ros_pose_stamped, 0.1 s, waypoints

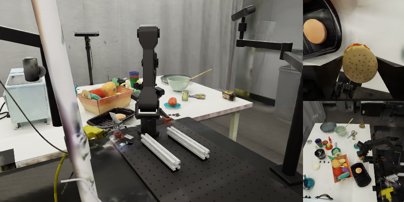R 301 -159 55, 16 5 -99, 23 -97 -1, 69. Camera -684 375 477, 82 -47 -33, -50 -87 -1
pose: {position: {x: 0.3013, y: -0.1593, z: 0.0555}, orientation: {x: -0.990, y: -0.114, z: -0.082, w: 0.014}}
gripper: {position: 0.0687}

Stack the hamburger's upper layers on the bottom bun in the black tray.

pose: {position: {x: 0.3149, y: -0.1349, z: 0.0560}, orientation: {x: -0.990, y: -0.115, z: -0.084, w: 0.013}}
gripper: {position: 0.0603}
